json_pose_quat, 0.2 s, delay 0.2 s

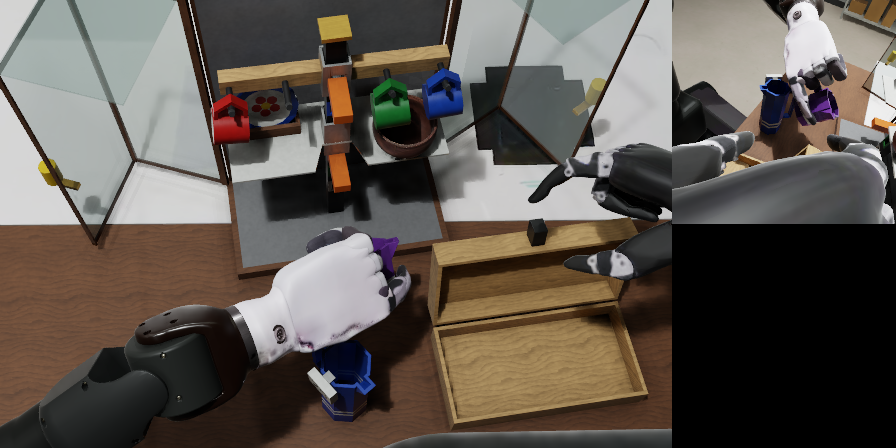R 414 -131 241, -33 84 -43, 88 43 19, 56, tips -25 82 166, -28 157 171, -36 102 114, -47 103 106, -63 105 95. L 419 39 134, 59 -9 -80, 7 -98 17, 70, tips 14 91 156, 12 178 152, 27 113 100, 43 111 100, 65 111 101. Camera 97 54 858, 46 0 -89, 1 -100 0
{"right": {"position": [0.414, -0.131, 0.241], "rotation": [0.407, -0.403, -0.743, -0.347], "gripper": 0.056, "thumb": [-0.025, 0.082, 0.166], "index": [-0.028, 0.157, 0.171], "middle": [-0.036, 0.102, 0.114], "ring": [-0.047, 0.103, 0.106], "little": [-0.063, 0.105, 0.095]}, "left": {"position": [0.419, 0.039, 0.134], "rotation": [0.069, 0.946, 0.062, 0.309], "gripper": 0.070, "thumb": [0.014, 0.091, 0.156], "index": [0.012, 0.178, 0.152], "middle": [0.027, 0.113, 0.100], "ring": [0.043, 0.111, 0.100], "little": [0.065, 0.111, 0.101]}}

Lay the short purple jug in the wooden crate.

{"right": {"position": [0.413, -0.131, 0.241], "gripper": 0.060, "thumb": [-0.026, 0.083, 0.165], "index": [-0.028, 0.156, 0.171]}, "left": {"position": [0.392, -0.014, 0.133], "rotation": [0.057, 0.976, 0.055, 0.204], "gripper": 0.052}}
